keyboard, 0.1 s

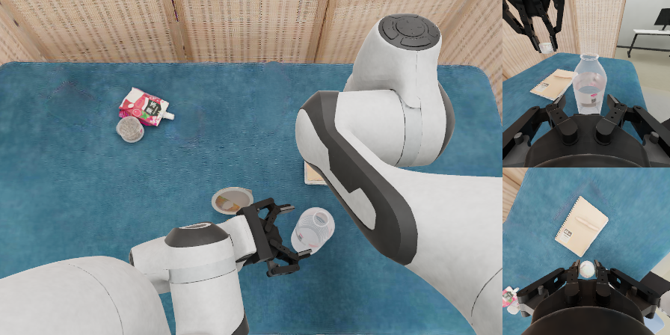R 185 657 297, 1 100 -1, 56 -1 -83, 30. L 96 727 152, 83 47 29, 33 1 -94, 85. Camera 858, 0 93 37, 100 0 0

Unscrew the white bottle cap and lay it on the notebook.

R> d2 f6 w5 e1 x30 L> a6 r4 w1
